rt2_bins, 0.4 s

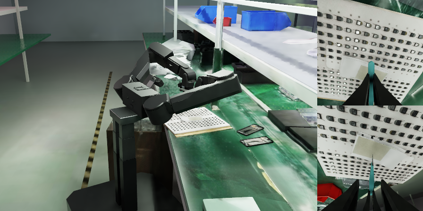R 476 -14 116, -2 34 -94, -100 -6 -1, 35. L 468 65 102, 1 0 -100, 100 6 1, 6. Base. Camera -603 -1524 776, 45 83 -34, 88 -48 0

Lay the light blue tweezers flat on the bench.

0 129 132 120 128 128 129 167 128 128 128 128 128 128 255 128 128 128
